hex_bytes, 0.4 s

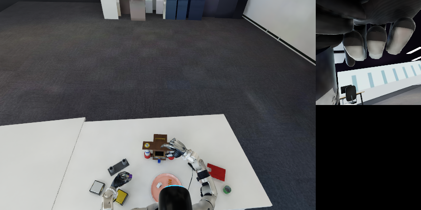R 60 856 455, -81 59 3, 50 71 -50, 43, tips -15 -69 126, -15 -125 125, -1 -82 78, 13 -84 73, 29 -89 66. L -137 1003 362, 90 -13 41, -32 44 84, 23, tips 21 73 133, 19 108 131, 20 80 82, 32 83 74, 44 86 63. Camera 1125, 2 73 68, 100 -3 0

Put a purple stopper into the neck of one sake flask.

80180583C7F47FE7FC8718008008008008008008008008008008008008008008006DC7D6B04B2D3C05DDFFF800800800800800800800800800800800800800800800
